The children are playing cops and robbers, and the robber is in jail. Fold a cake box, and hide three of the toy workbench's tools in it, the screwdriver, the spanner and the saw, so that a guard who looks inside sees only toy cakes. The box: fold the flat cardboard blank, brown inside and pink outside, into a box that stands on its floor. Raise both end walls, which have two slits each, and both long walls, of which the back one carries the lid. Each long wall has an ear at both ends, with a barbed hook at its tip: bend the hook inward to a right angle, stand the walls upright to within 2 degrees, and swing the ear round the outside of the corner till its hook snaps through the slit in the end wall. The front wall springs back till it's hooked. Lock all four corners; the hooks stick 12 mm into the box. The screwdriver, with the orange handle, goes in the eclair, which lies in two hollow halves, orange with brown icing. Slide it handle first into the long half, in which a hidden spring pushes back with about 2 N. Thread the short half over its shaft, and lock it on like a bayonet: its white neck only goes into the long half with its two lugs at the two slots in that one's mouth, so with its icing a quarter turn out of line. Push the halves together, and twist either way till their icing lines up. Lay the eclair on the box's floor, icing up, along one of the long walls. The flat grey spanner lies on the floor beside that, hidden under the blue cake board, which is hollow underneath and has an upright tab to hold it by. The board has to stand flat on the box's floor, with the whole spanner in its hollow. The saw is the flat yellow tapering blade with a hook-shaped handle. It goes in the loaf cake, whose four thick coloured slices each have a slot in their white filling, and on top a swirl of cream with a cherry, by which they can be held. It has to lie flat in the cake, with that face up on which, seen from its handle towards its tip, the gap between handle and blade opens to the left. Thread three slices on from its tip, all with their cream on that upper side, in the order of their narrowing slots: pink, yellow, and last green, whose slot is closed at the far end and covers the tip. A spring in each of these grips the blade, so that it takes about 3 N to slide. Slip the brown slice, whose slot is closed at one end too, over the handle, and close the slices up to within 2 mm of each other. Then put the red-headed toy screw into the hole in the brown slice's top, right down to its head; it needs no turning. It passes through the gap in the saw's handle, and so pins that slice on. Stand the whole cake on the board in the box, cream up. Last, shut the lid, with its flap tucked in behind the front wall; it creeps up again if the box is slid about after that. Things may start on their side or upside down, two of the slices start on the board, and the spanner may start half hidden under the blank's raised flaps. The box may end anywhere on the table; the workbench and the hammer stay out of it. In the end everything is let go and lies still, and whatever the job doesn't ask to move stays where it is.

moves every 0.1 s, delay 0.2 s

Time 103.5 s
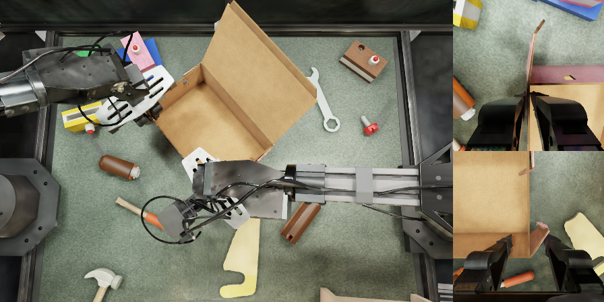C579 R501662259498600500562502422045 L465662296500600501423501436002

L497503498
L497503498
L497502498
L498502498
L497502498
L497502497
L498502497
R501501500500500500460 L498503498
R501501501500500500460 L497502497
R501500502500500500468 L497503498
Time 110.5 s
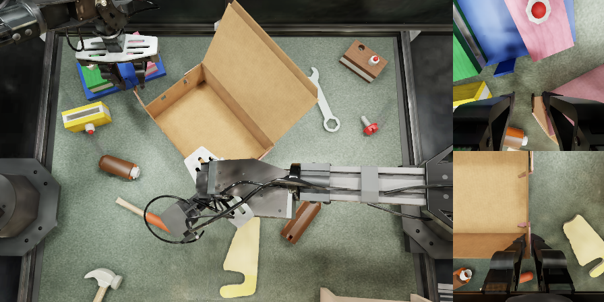C579 R502662260497600500563502422005 L454662314501597476400500493030

L502501500
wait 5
R500502500
hold
hold
hold
hold
L501500501501501500470
L502500500501501500470
L502500501500501500484
hold
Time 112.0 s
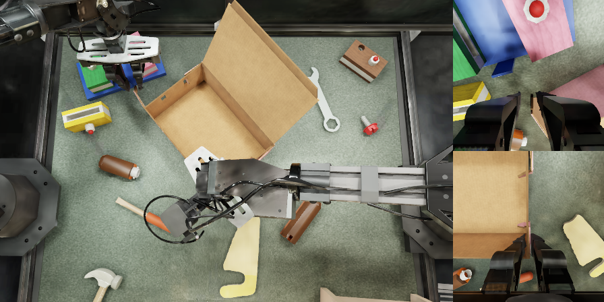C579 R502662260497600500563502422005 L455663313501597476400500493009

L501500500
L502500499
R500502499 L504500498500509500499
L506500498500517500499
L507500498500521500499
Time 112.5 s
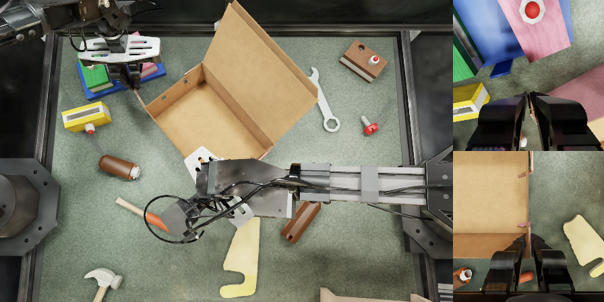C579 R502662260497600500563502422005 L455663314501597476400500495002

L507499498500521500499
L507500497500522501499
R500502500 L507500497500522501499
L507500497500522501499
L507500495500522500499
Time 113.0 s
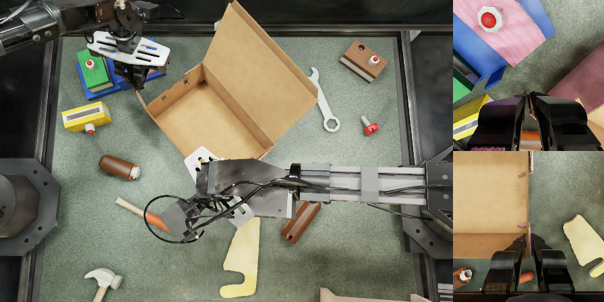C579 R502662260497600500563502422005 L457663314492597478405499530002

L507499495500522500499
L507499495500521500499
L508499495500521500499
L507500495500521500499
L508500495500522500499
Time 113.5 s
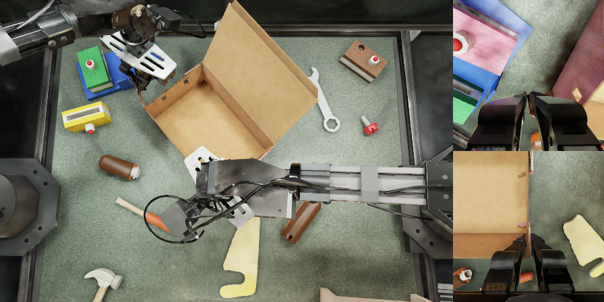C579 R502662260497600500563502422005 L459663314485597482420499560002

L508500495500522501499
L508499494500522501499
L507499494500522500499
L507499494500521500499
L507499494500521500499
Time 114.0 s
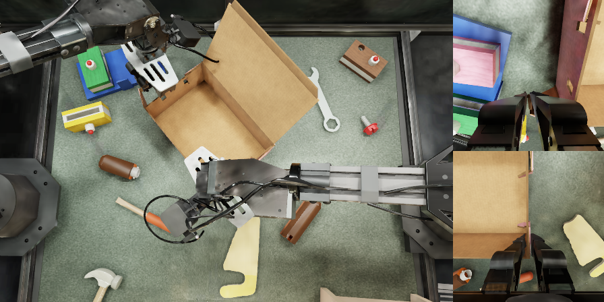C579 R502662260497600500563502422005 L460663313479597489444498583002

L507500493499521500499
L506500493500522500499
L505500493500522500499
L504500493500522500499
L502499494500520500499
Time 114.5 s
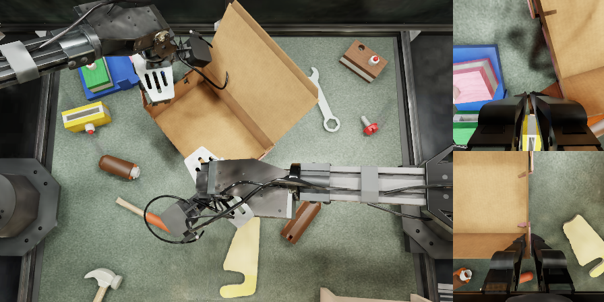C579 R502662260498600500563502422005 L462663312477597495471498596002

L500499495499520500499
L499499496500512500499
L498499497500505500499
L498499497
L498499497
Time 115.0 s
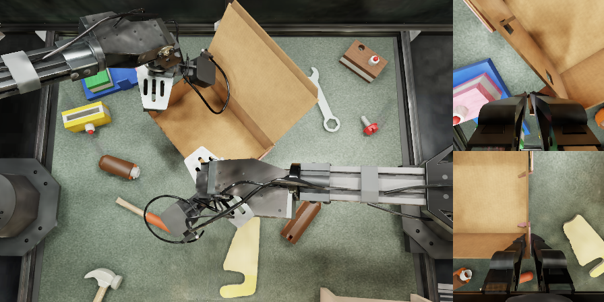C579 R502662260497600500563502422005 L463663312476597501498498600002

L498499498
L498499497
L499499498
L499499498
L500499498
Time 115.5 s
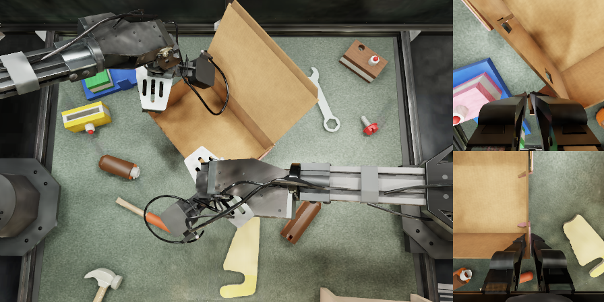C579 R502662260497600500563502422005 L462663312476597502499498600002

L500499498
L500499498
hold
hold
hold
L501499499
hold
R500502500
hold
hold
L501499498
L501499497
L501499498
L501500498
L501500498
L501500498
L502500499
L501500498
L502501498
L501501499
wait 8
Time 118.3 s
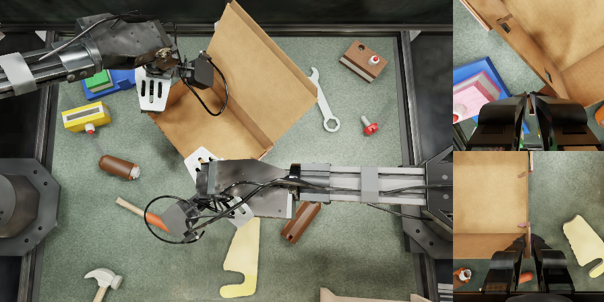C579 R502662260498600500563502423005 L462663311476597502499498600002

hold
L500500500500500500540
L499500501500499500540
L496491508500500500533
L496481512500500500514
L496471512500500500505
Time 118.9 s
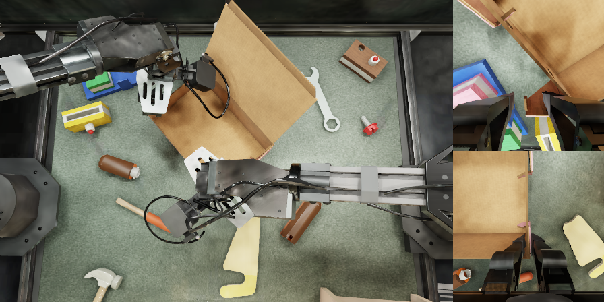C579 R502662260498600500563502423005 L463662310476597501499498600041

L496463514
L495472512503491498500
L494485509504483497500
L493493507505477497500
L492496507505476497500
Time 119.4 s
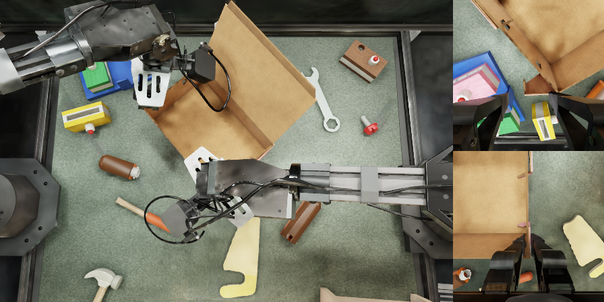C579 R502662260498600500563502423005 L463653309477597499494500600046

L490498506505476497500
L490499506504477497500
L489500506504477497500
L489499506504476497500
L489500506504475497500
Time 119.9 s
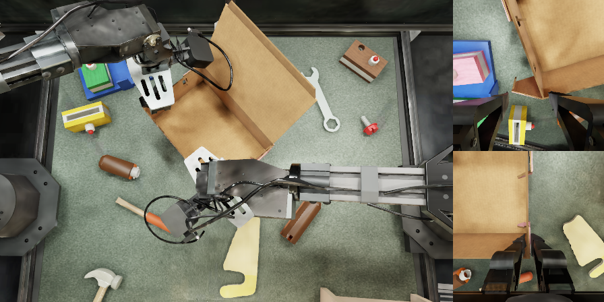C579 R502662260498600500563502423005 L465652305484599496458496591046

L489500507504476497500
L489501507504476497500
L490500507505476497500
L490500507505476497500
L489501507504476498500
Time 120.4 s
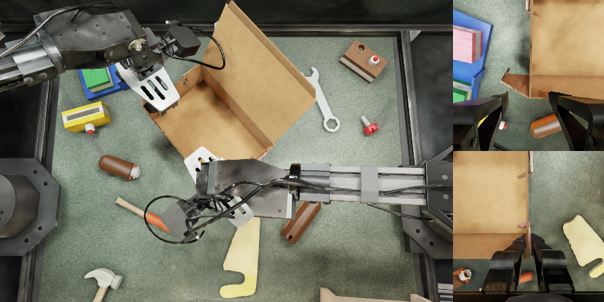C579 R502662260498600500563502423005 L465652302491599496429497570046

L489501506504477498500
L490501505504477498500
L490501507505476497500
L490502506505476497500
L491506508504485499500
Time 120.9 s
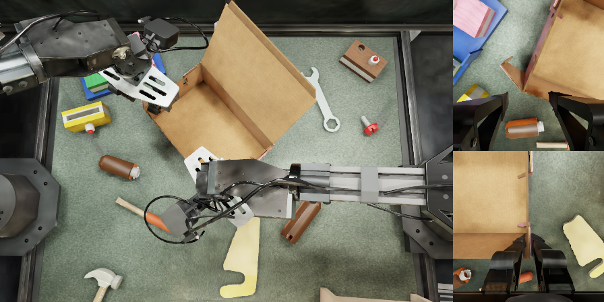C579 R502662260498600500563502423005 L464652300497600497408499540046

L491512510502494500500
L491517511
L492521511
L490525512501498503500
L490525512501498503500
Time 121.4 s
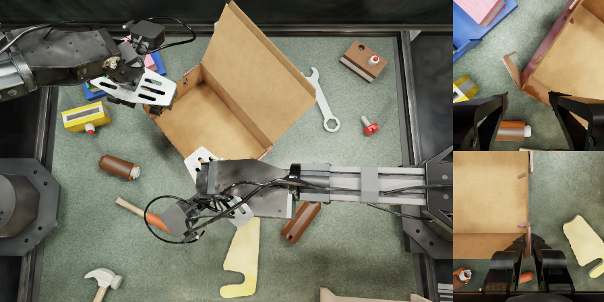C579 R502662260498600500563502423005 L464655299502600499404502529046

L490520512501499503500
L491514513501506503500
L492509514501512503500
L494506515502517502500
L496505515502518502500
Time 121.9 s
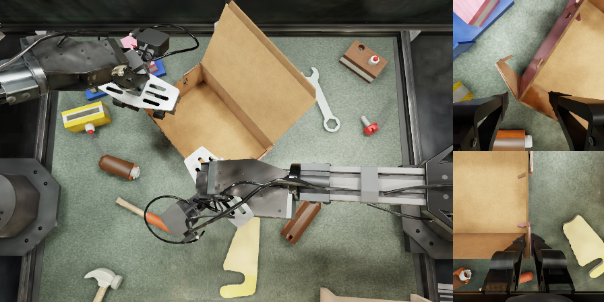C579 R502662260498600501563502423005 L464661299501600499407501536046

L498504515502518502500
L499504515502518502500
L499503514502518501500
L501503514502518501500
L502503515502519501500
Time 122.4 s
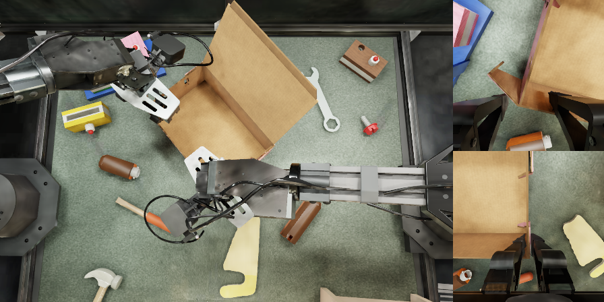C579 R503662260498600501563502422005 L465661300500600499421500561046

L502503515501519501500
L500503513501512501500
L498503513502505501500
L496503512
R500502499 L496502513
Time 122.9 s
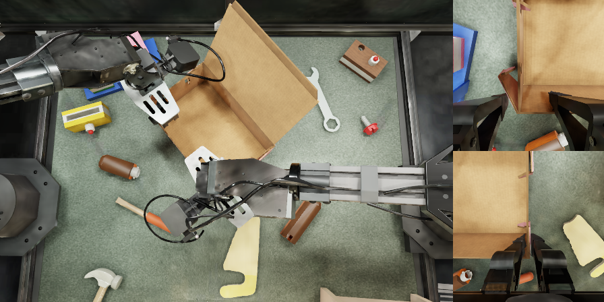C579 R503662260498600501562502422005 L467661300500600499435501576046

R500502499 L497502512
R500502499 L496503512
L497502511
L497501508
L497501506
L497501503
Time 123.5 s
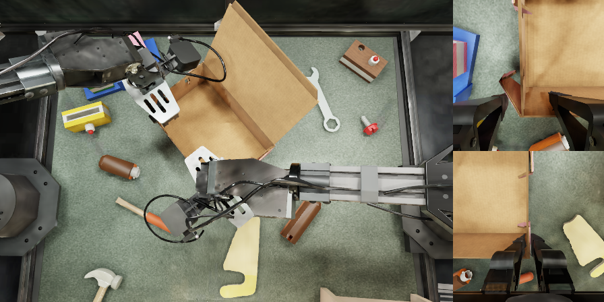C579 R503662260498600501562502422005 L467662302499600501437499578046

L499501501
hold
R500502499
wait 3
L500499501500499500460
R500502499 L501500501500499500460
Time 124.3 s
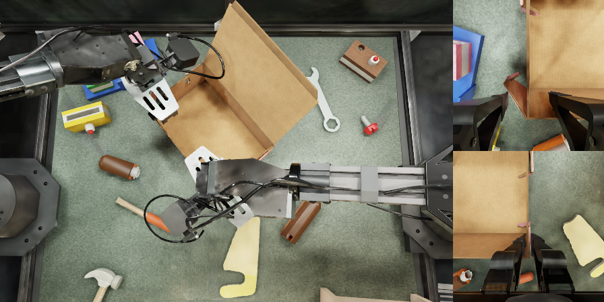C579 R503662260498600501562502422005 L466662303499600501436499577046

R500502499 L501500501499499500468
L503501498499500500488
L502500502
R500501498 L503500502
L502500502
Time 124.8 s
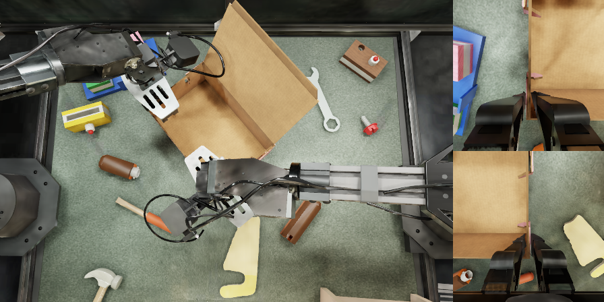C579 R503662260498600501562502422005 L466662304499600501436499577005

L502500501
hold
R500502498 L502500501
R499502498 L502500501
R500501498
L502503501
L502504500
R499502498 L502504500
R500501499 L501505501
L501504501
R499502498 L501504501
R499501498 L502504500
L502504501
R500501498 L502504500
L501504500
R499502499 L501504501
R500502499 L501504501
R500501498 L502504501
R499502498 L501505500
R499501498 L502504500
R500501498500499500526 L501504500500500500526
R499501499500499500526 L501504500500500500526
R499499497499499501519 L500502500500500500518
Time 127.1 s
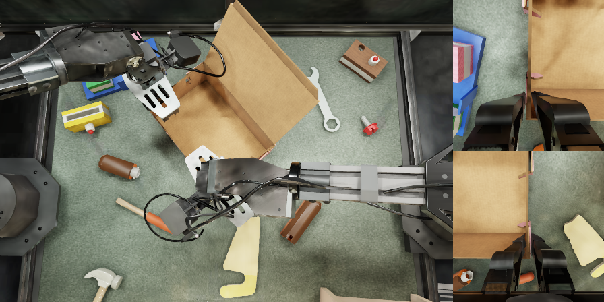C579 R503663260498600501562502422008 L467662304499600501436499577008

R498496495
R498495494 L498499499
R499495494
R499495495
R499495496
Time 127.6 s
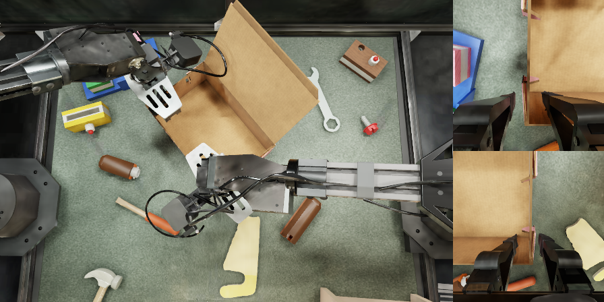C579 R503664262499600500562501421029 L467663304499600501436499577030

R499495497
R499483500 L499487500
R499471500 L499475500
R498462500 L500463503
R496458500 L501459504
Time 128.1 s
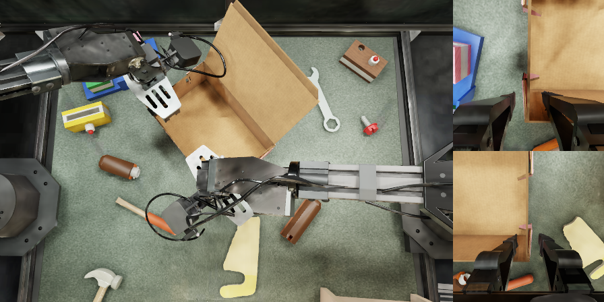C579 R503662260499600500562500422029 L466662304498600500436499577030

R511473501501496502500 L495472513501499498500
R526488502501493502500 L487484523
R536498502500491501500 L481493530
R526502503500494500500 L487494523
R528504505500495500500 L490494519
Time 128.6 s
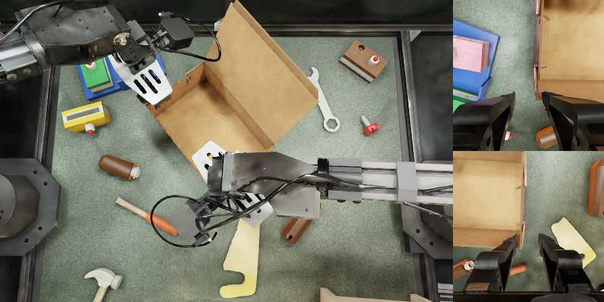C579 R511651260498600500568501427029 L462652309498600499435499576030

R533506507500494500500 L491494520
R540506508501493500500 L489495524501502499500
R528506507501495500500 L491496519
R528506507500495500500 L496498510
R534509508500493499500 L500500504
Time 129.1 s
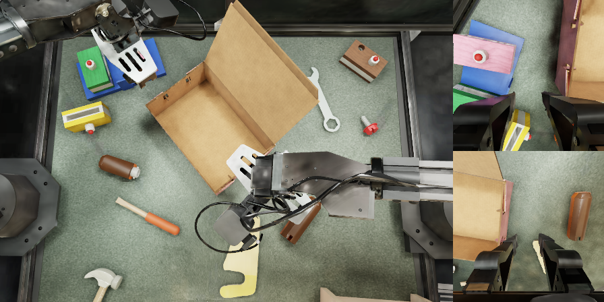C579 R524652260497600500576502435029 L457651318499600500435499576030

R540508509500491499500 L502500502
R528507507500495499500 L502500502
R528509510500494499500 L502500501
R533511512500491498500
R539512514500489498500
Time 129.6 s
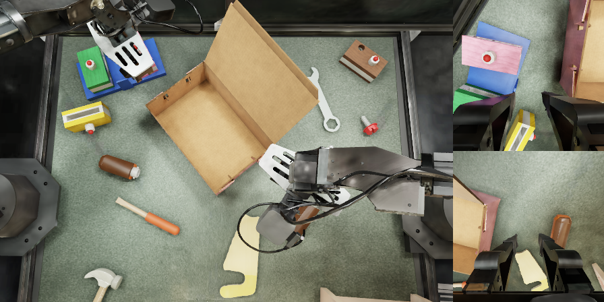C579 R537654262497600500584503446029 L457650318499600500435499576030

R528510511500494499500
R527511514500492499500
R531513518500488498500
R533514521500488497500
R532515524500488497500
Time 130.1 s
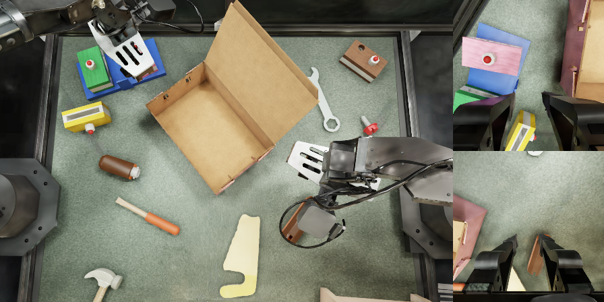C579 R549656267496600500592503460029 L457650319499600500436499577030

R532516526500485497500
R527515523500488498500
R525515525500488497500
R524517528500485497500
R520515524499488497500
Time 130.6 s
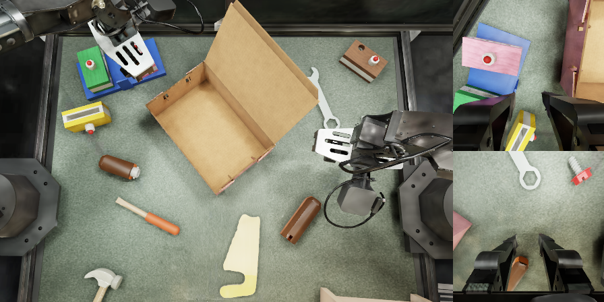C579 R562660277496600500599504485029 L457650319499600500436499577030

R515516528499489497500
R511517532499485496500
R508516528498489496500
R499515531498490497500
R492515535499488497500
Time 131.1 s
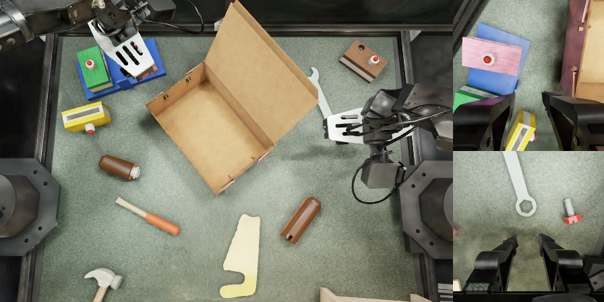C579 R567664290497600500600503508029 L457650319499600500436499577030

R490515537499488498500
R494512525499493498500
R495511522499495498500
R494512519498495497500
R494511521498495498500
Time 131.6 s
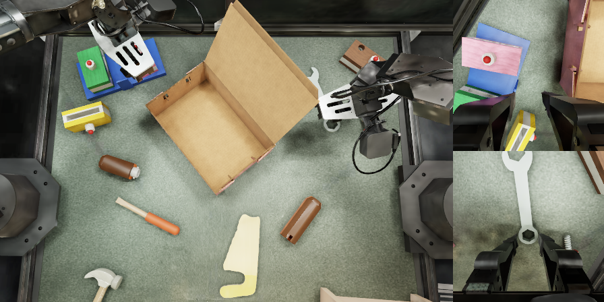C579 R564666301497600501597503524029 L457650318499600500436499577030

R495511518498496498500
R497510514498497497500
R498510512498497497500
R499510510499498497500
R500509510499498498500
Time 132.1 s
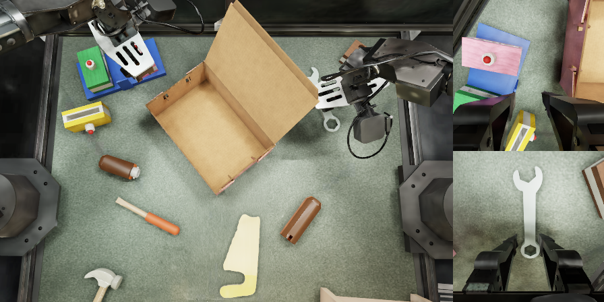C579 R560668308498600500595502533029 L457650318499600500436499577030

R500509509499498498500
R500510510498498498500
R500509508498499498500
R502509506
R502508503
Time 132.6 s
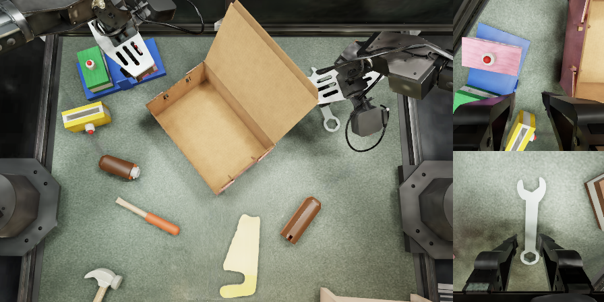C579 R559668310498600500593502536029 L457650318499600500436499577030

R503508502498501498500
R502508502
R503508503
R502505503
R502503501
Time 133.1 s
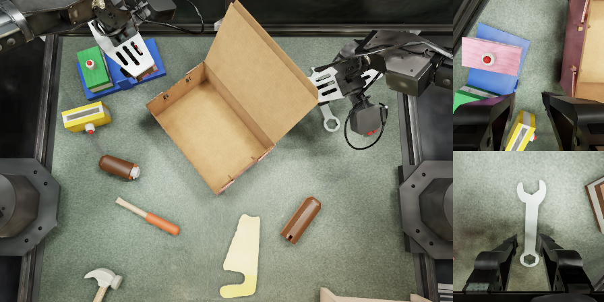C579 R559669311498600500593502536029 L457650318499600500436499577030

R501502500
hold
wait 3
R499505500500500500509
R498510500500500500509
R498511500500500500505
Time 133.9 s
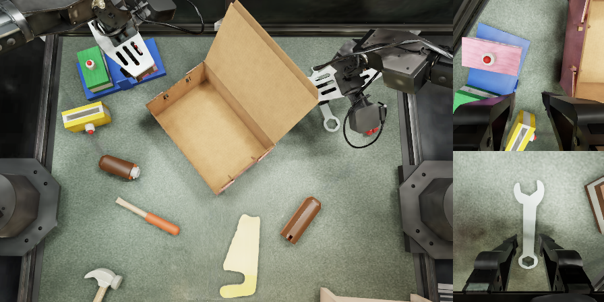C579 R559671311499600499593501536033 L457650318499600500436499577030

R499509500
R501509499
R502508499
R502508498
R503509497
